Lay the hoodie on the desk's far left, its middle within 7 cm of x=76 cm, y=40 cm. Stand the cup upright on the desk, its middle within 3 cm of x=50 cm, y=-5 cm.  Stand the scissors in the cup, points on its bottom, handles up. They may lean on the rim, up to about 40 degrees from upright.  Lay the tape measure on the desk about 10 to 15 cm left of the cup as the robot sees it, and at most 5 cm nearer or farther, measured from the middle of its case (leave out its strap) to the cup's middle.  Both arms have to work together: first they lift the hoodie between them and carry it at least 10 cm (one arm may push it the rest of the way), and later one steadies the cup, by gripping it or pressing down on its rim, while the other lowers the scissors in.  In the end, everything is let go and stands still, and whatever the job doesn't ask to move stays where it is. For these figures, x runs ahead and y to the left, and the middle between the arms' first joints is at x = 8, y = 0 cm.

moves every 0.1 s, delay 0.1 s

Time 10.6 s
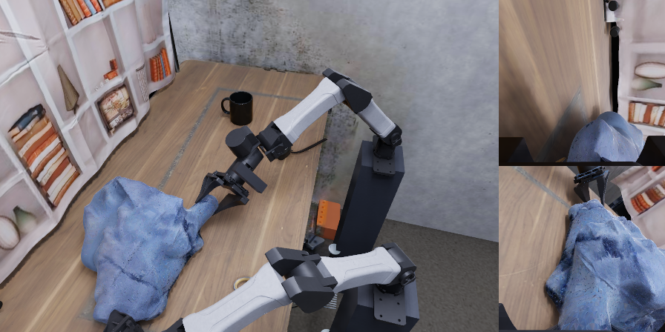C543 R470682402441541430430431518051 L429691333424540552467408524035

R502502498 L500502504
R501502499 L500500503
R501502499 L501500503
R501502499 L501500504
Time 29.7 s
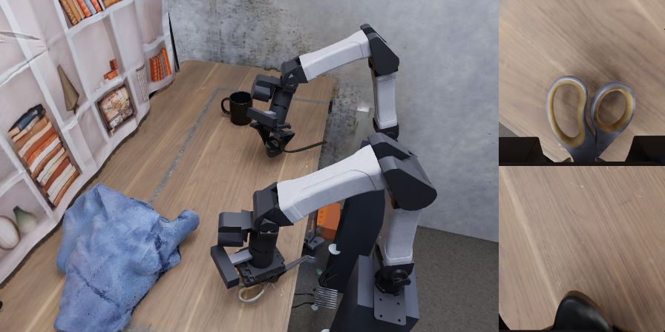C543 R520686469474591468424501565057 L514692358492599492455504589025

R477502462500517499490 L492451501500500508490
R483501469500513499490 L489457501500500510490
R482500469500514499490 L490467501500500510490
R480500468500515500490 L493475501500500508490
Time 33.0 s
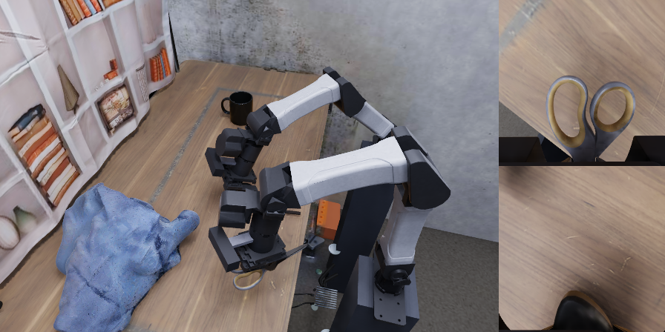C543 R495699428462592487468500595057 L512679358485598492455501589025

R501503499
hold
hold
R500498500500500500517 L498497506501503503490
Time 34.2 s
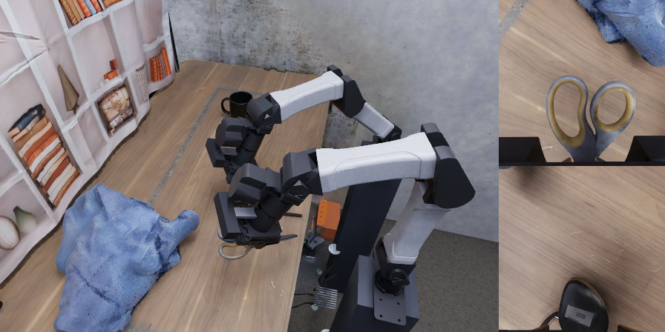C543 R497688428465593488468500595073 L504671369456589507477481596025

R494465524498501507500 L504493522505515509490
R491464538497502509500 L503494520505514509490
R493464550497502509500 L502492522505515511490
R495467541498501507500 L504494518504512508490
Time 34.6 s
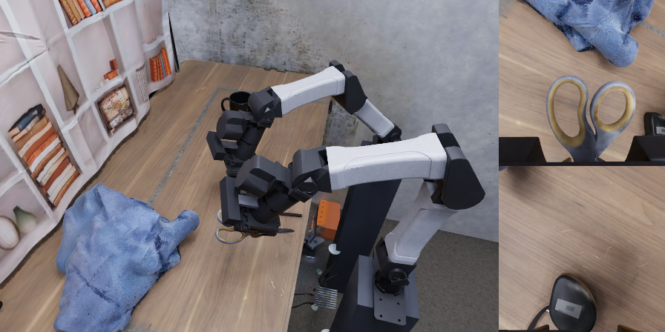C543 R496685434463592489471500596073 L502668374447583517491475596025

R498471538498500507500 L504494518503513508490
R499475538498499507500 L503494519504513509490
R502476542498499506500 L502492522504515511490
R500475534498499506500 L505494518503512508490
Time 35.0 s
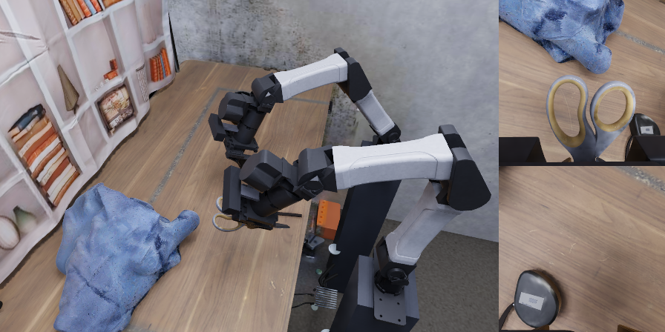C543 R495683447459591490474499597073 L500665379441577525503471596025

R498474537498499507500 L505494518503513508490
R499474538498499508500 L504493519504513509490
R500474542498499508500 L503492522504515511490
R500475534498499507500 L505494518503512508490
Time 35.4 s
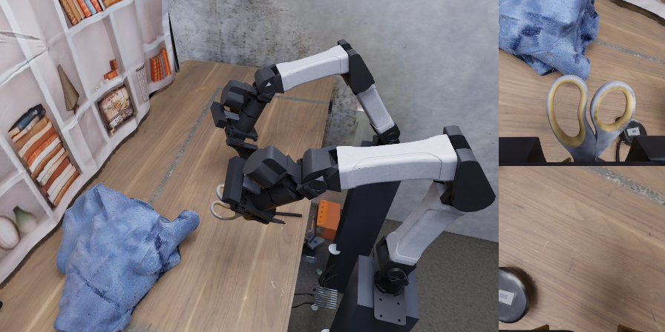C543 R494681460456589490477499597073 L498662384436568535516468593025

R500474535498499507500 L506494518503513509490
R500475536498498507500 L504493519504513510490
R501475541498498507500 L504492522504515512490
R500476534499499507500 L506495518503512508490
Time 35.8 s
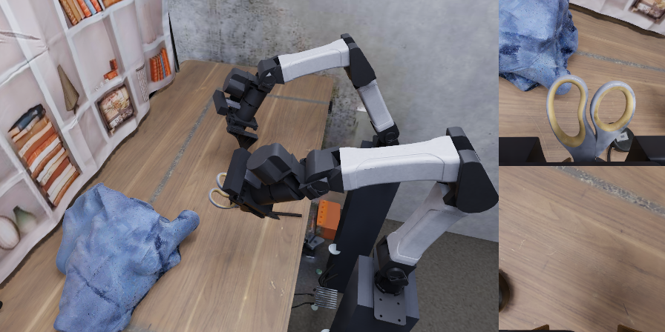C543 R494680470453588490479500598073 L496659387433561542527467591025

R500475535499499508500 L507495518503512508490
R500475537499499508500 L505493519504513510490
R501474540498498508500 L504491522504515512490
R501475534499499507500 L507494518503512508490
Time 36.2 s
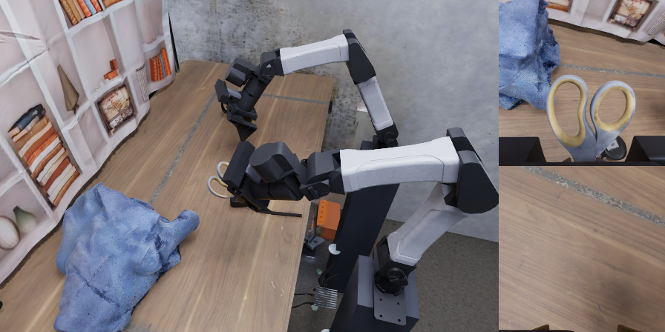C543 R493679481450586490481500598073 L494656392431552550538466586025

R501475535499499508500 L508495518503513508490
R500474536499498508500 L506494519503513510490
R500474539499498509500 L505492522504515512490
R501474533500498508500 L508497518502512508490
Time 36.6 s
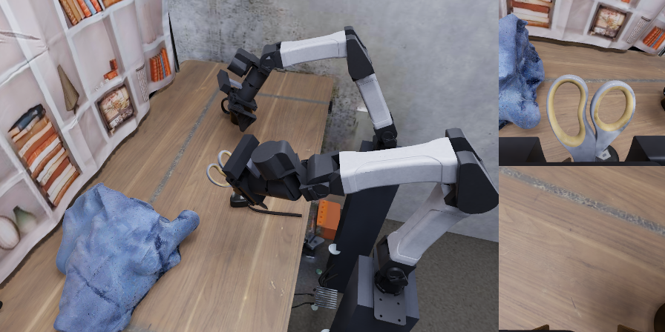C543 R493678494448585490484502599073 L492652397431540560551468580024

R499473534500499509500 L508499518502513507490
R498471536500498509500 L506498519503513509490
R496470541500498510500 L504496521503514511490
R495471535501499510500 L507504518502512506490
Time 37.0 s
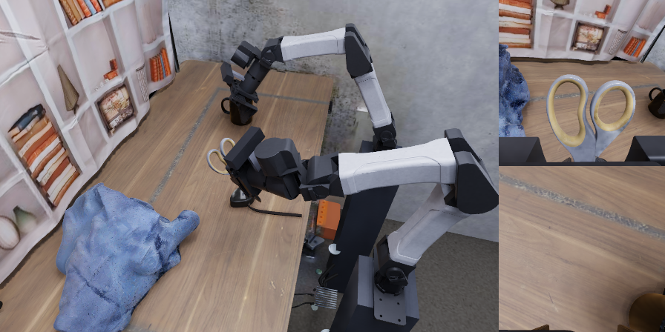C543 R494676504445583490485502599073 L491648401432531567560472574024

R495475536501499509500 L507508518501512505490
R495478537500499508500 L505507519502513506490
R493478542500498508500 L504504521502514508490
R496484535500499506500 L506507517501512505490
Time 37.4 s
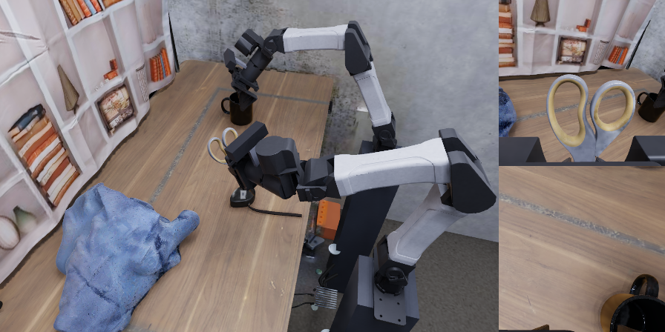C543 R492672515439579491487501599073 L490644405436521574570476568024

R498489536500499505500 L507507518501512505490
R497489537499499505500 L505504519502513507490
R495486542500498507500 L504503521503514509490
R497487535500499506500 L506507517502512505490
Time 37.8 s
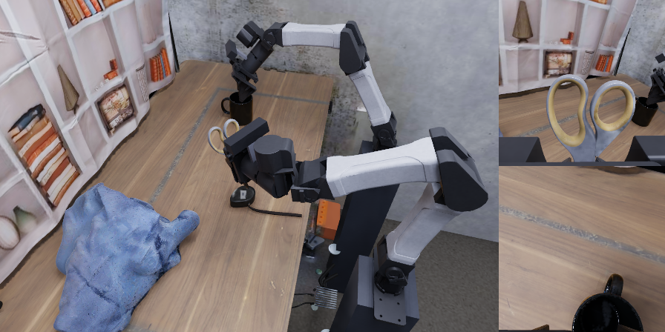C543 R492670527437577492489502599073 L488641410441512580578482560024

R497494535500499506500 L506506519502513506490
R495501534500499505500 L505502523503515509490
R494502527500498505500 L505503521503514507490
R495509520501498504500 L508507515501510502490
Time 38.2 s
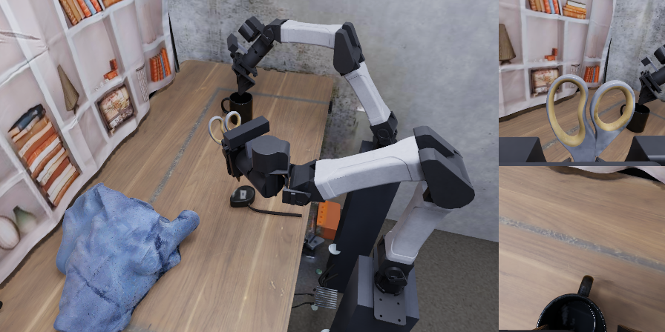C543 R491671537434575492491503600073 L487639415449502586586490550024

R494511512501498504500 L508506509500507499490
R495512505501498503500 L507503506500504500490
R501519501 L506502505500504500490
R503519501 L505502505500503500490
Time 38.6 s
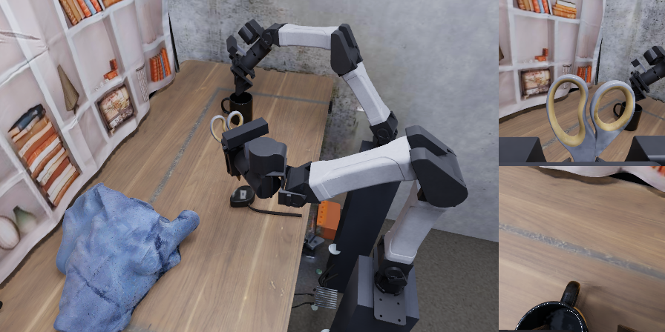C543 R488675541431572494491501600073 L487640417454502589588490546024

R503516502 L505502505500503500490
R502510502 L504502504
R503510502 L503502502
R502509502 L502503501
